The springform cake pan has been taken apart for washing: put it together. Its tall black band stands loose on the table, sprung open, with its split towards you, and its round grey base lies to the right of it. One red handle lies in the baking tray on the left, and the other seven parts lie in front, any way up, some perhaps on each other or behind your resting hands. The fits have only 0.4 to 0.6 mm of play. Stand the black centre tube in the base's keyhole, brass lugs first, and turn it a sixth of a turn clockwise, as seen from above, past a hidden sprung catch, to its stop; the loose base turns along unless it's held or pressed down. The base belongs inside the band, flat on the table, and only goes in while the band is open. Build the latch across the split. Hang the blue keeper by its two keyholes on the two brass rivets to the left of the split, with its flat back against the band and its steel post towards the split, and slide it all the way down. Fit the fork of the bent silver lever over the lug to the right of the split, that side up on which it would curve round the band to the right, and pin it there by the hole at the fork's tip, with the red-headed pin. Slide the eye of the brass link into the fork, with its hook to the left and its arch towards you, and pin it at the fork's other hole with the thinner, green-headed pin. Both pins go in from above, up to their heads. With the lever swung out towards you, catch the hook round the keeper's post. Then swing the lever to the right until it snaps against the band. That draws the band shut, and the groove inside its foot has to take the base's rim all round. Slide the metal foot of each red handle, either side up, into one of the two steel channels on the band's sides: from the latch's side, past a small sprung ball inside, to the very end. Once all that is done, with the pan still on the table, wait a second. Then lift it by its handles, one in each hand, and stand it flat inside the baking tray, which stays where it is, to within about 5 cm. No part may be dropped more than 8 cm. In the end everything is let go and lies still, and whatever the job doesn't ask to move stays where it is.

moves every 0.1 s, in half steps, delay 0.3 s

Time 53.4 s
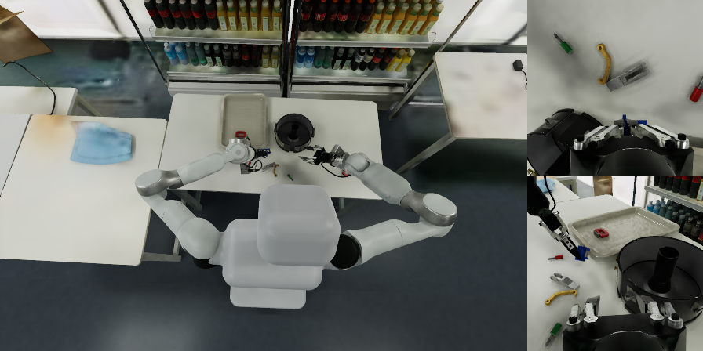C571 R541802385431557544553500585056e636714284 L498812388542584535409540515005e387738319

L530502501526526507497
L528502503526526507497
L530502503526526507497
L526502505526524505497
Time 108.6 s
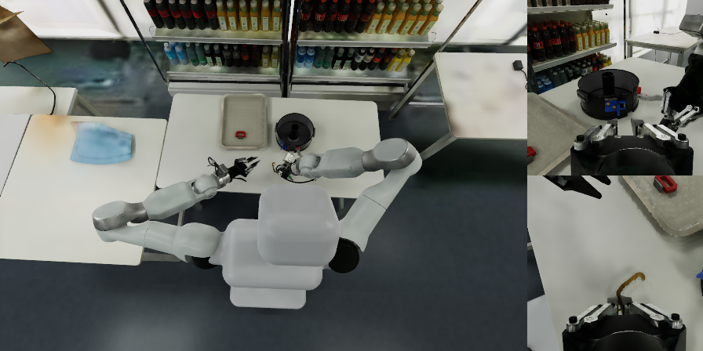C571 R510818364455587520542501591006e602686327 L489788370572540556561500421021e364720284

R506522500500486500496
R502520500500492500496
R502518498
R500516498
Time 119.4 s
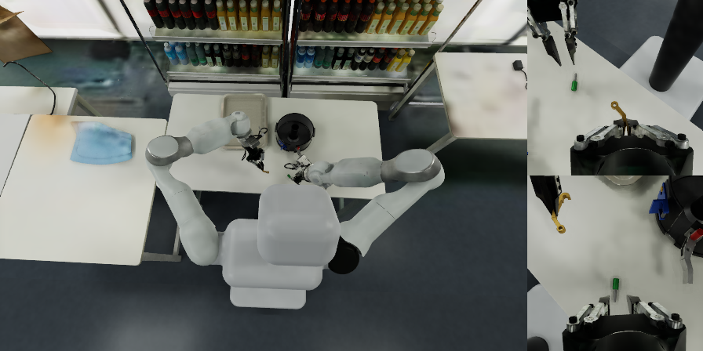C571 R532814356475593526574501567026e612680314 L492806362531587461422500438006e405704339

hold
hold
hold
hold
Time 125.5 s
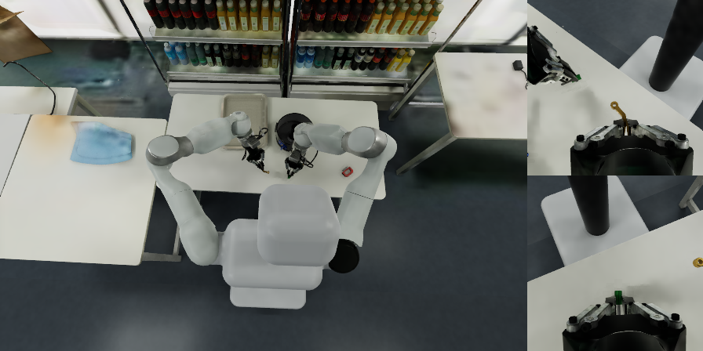C571 R527820356486594468410501543010e582683336 L492806362531587461421500438006e405704339

R496514500
R496514502
R498512502
R498506502e510516500
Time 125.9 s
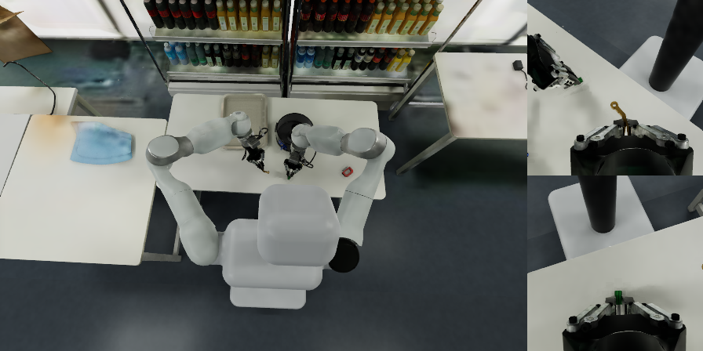C571 R527823356488594468407501537010e583687337 L492806362531587461421500438006e405704339

Re510512500
hold
hold
hold
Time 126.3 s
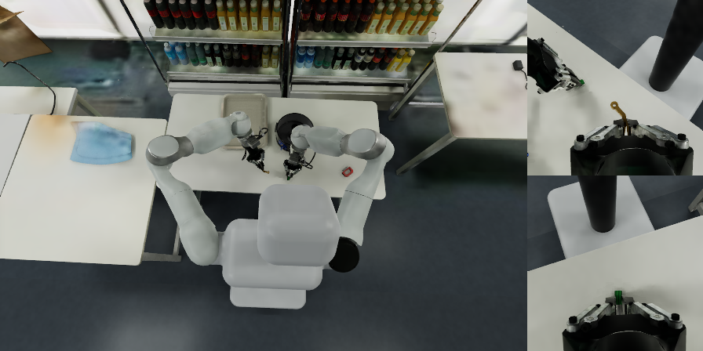C571 R527825356488594468407501537010e584690338 L492806362531587461421500438006e405704339

hold
hold
R500500502500500500517
R500500500500500500517
R500500500500500500514
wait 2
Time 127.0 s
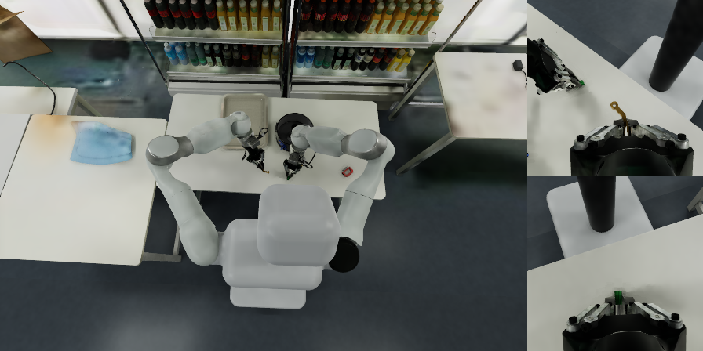C571 R527825357487594468407501538017e585690337 L492806362531587461421500438006e405704339

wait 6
R504482510
R511464520
R509456526512502495500
R505458522524500491500
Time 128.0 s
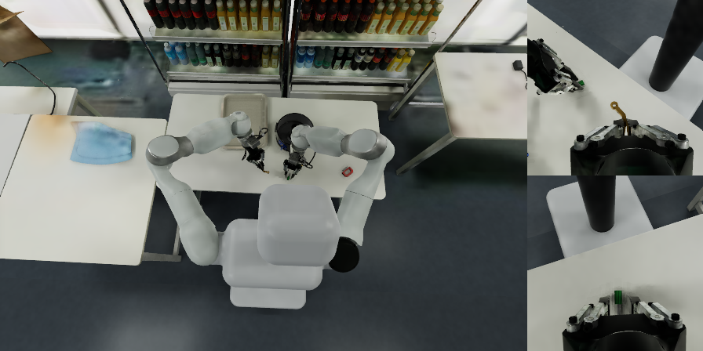C571 R527825357488594467407501538026e585689337 L492806362531587461421500438006e405704339

R498468500528498491500e515452475
R495478488530498489500e511456477
R491486478530496489500
R487488479532496489500
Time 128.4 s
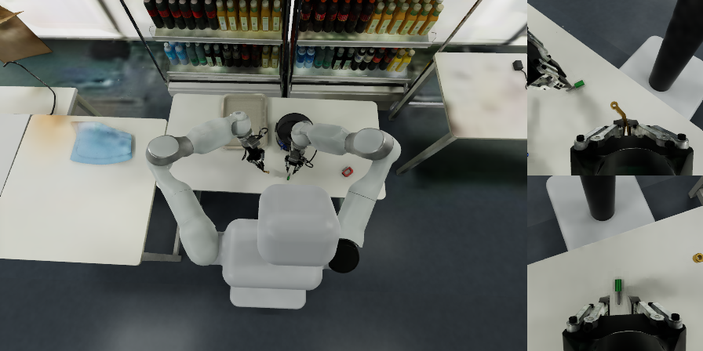C571 R529817361492597478408501538026e586683334 L492806362531587461421500438006e405704339

R489490478530496489500
R493492476527496487500
R497496482516496491500
R497498482516496493500
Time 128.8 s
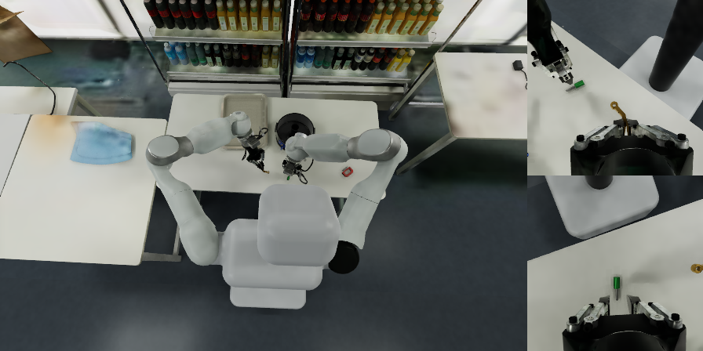C571 R528815360501600502408500538026e586675331 L492806362531587461421500438006e405704339

R498494494526500491500e484500507
R495496482518498491500e488506509
R491498480514496493500
R493496488520498491500
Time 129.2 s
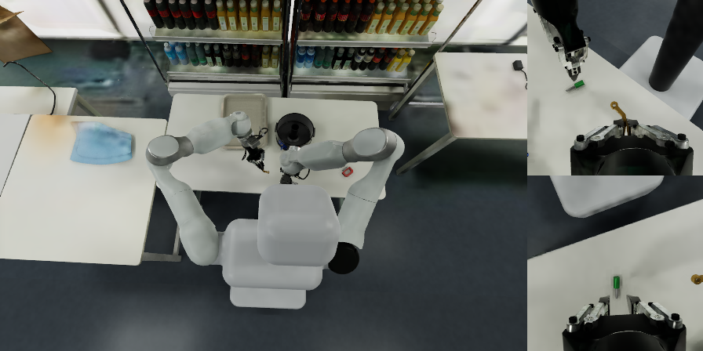C571 R527813359508598518407500537026e581671331 L492806362531587461421500438006e405704339

R493500486512498495500
R495502488e500508504
hold
hold
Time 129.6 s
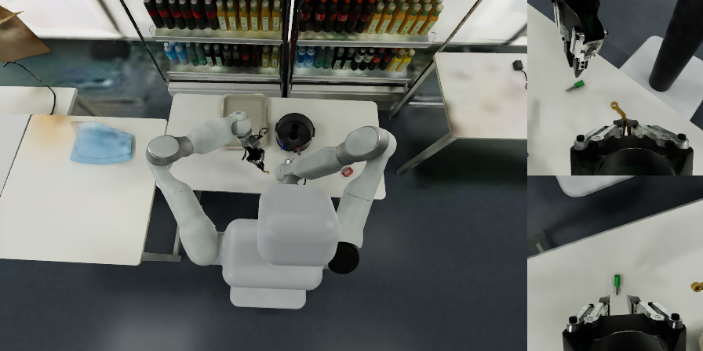C571 R527812357513594531407501537026e577672333 L492806362531587461421500438006e405704339

hold
hold
R500522502
R500538502
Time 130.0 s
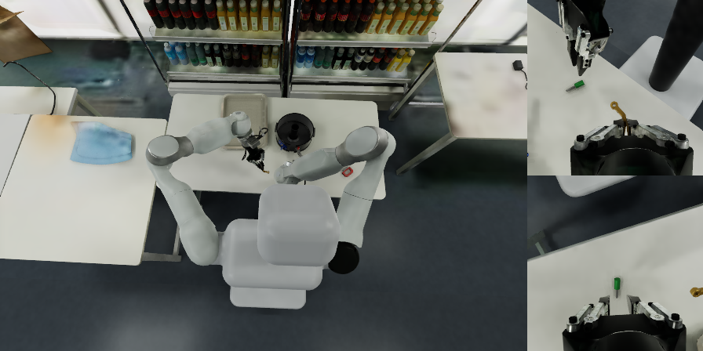C571 R526812356513594532407501536026e577673334 L492806362531587461421500438006e405704339

R502536500500502498500
R504528502e507536514
R502526506e515538511
R502526502
R500520504
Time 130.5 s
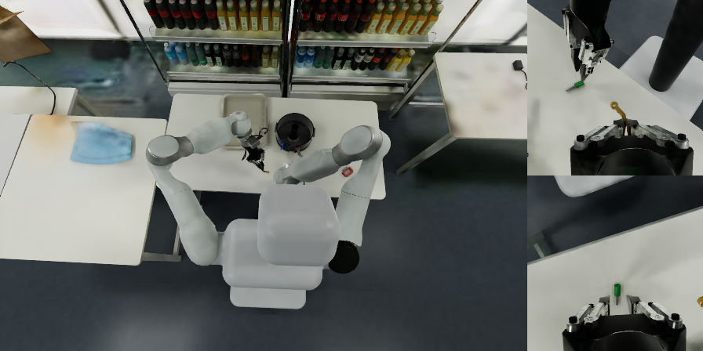C571 R526818356513594532407501536026e575677336 L492806362531587461421500438006e405704339

R500512504
R502510506e516522503
R502512506e520526503
R502516504
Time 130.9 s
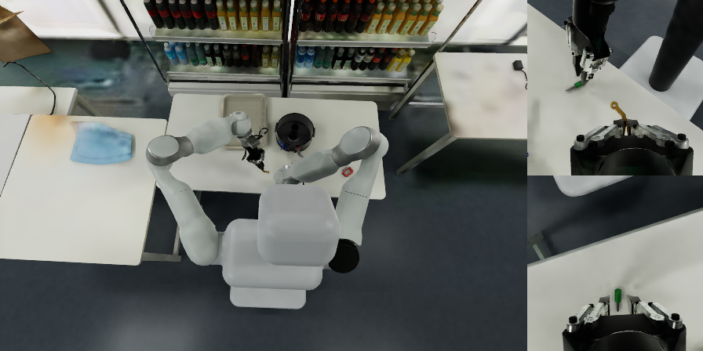C571 R527822356514594531407501537026e577683338 L492806362531587461421500438006e405704339

R500514506
R502510506
R502506502500502500475e510512500
R502502500500502500475e510510500
